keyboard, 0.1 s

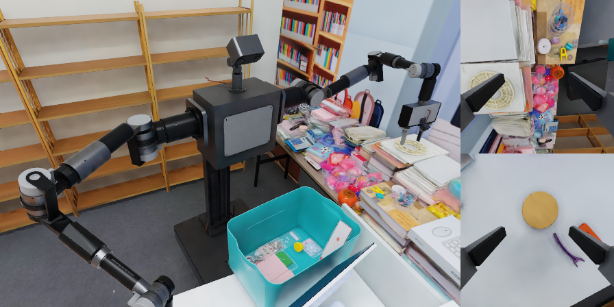R -174 906 278, -6 96 -28, -98 0 21, 82. L 768 618 1004, 3 100 -9, -95 0 -32, 82. Base. Camera 997, 0 56 83, 100 0 0

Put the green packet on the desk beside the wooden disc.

R> d12 r18 w18 x8
